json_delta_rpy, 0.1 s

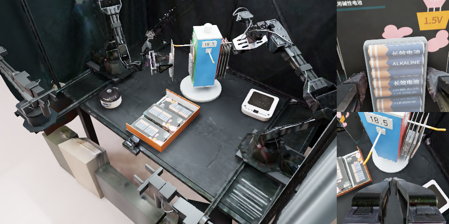R 131 -190 355, 23 55 -81, 92 -40 -1, 0. L 69 123 199, 73 -68 1, -68 -73 -3, 50. Camera -758 -557 963, 53 44 -73, 64 -77 0

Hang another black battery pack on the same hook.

{"left": {"position": {"x": 4.6, "y": -3.9, "z": -1.3}, "grip": 0.66}}
